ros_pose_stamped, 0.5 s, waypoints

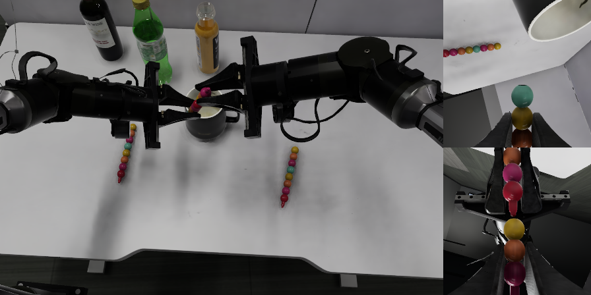R 312 44 267, 2 93 -36, -95 -9 -28, 15. L 336 78 180, 24 -84 -48, 95 10 30, 15. Camera 18 0 703, 43 3 -90, 7 -100 0
right_pose: {position: {x: 0.3121, y: 0.0439, z: 0.2671}, orientation: {x: -0.663, y: 0.493, z: 0.328, w: 0.459}}
right_gripper: {position: 0.0148}
left_pose: {position: {x: 0.3363, y: 0.0777, z: 0.1804}, orientation: {x: 0.630, y: 0.585, z: -0.232, w: 0.455}}
left_gripper: {position: 0.0151}

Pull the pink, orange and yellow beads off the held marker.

right_pose: {position: {x: 0.3153, y: 0.0462, z: 0.2592}, orientation: {x: -0.663, y: 0.492, z: 0.327, w: 0.460}}
right_gripper: {position: 0.0000}
left_pose: {position: {x: 0.3363, y: 0.0777, z: 0.1805}, orientation: {x: 0.630, y: 0.585, z: -0.232, w: 0.455}}
left_gripper: {position: 0.0000}
